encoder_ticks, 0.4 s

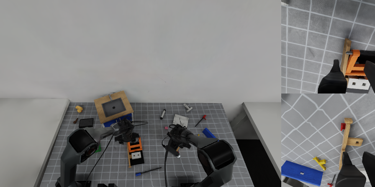R joints 24 96 -41 -24 39 -100, 250 -256 84, 11 -27 -96, 63 76 -14, 29. L joints -43 118 -69 2 48 -59, 265 57 59, -1 2 -100, 18 -98 -2, 46. Camera -78 -27 965, 63 1 -78, 1 -100 0
2318,3139,1587,1772,2497,913,29,1554,3391,1264,2073,2594,1382,46

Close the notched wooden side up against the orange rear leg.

2286,3127,1674,1740,2362,935,29,1552,3406,1276,2074,2558,1378,46
